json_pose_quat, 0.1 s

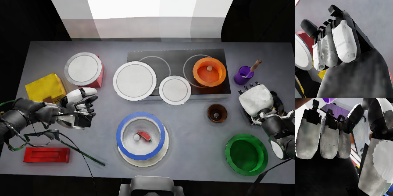R 427 -364 67, 12 19 -98, -93 -32 -17, 11, tips 44 90 64, 46 52 70, 26 75 5, 39 74 -10, 51 73 -28. L 440 212 144, 81 -56 -16, -13 9 -99, 24, tips 19 -97 76, 19 -46 77, 18 -73 13, 35 -73 3, 51 -72 -7. Camera 150 -8 870, 36 4 -93, 2 -100 -4
{"right": {"position": [0.427, -0.364, 0.067], "rotation": [0.111, -0.813, 0.572, 0.006], "gripper": 0.011, "thumb": [0.044, 0.090, 0.064], "index": [0.046, 0.052, 0.070], "middle": [0.026, 0.075, 0.005], "ring": [0.039, 0.074, -0.010], "little": [0.051, 0.073, -0.028]}, "left": {"position": [0.440, 0.212, 0.144], "rotation": [0.300, -0.354, 0.673, -0.576], "gripper": 0.024, "thumb": [0.019, -0.097, 0.076], "index": [0.019, -0.046, 0.077], "middle": [0.018, -0.073, 0.013], "ring": [0.035, -0.073, 0.003], "little": [0.051, -0.072, -0.007]}}

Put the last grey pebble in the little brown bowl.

{"right": {"position": [0.420, -0.333, 0.072], "rotation": [0.138, -0.809, 0.570, 0.025], "gripper": 0.005, "thumb": [0.044, 0.091, 0.064]}, "left": {"gripper": 0.028, "thumb": [0.019, -0.096, 0.076], "index": [0.019, -0.047, 0.077]}}
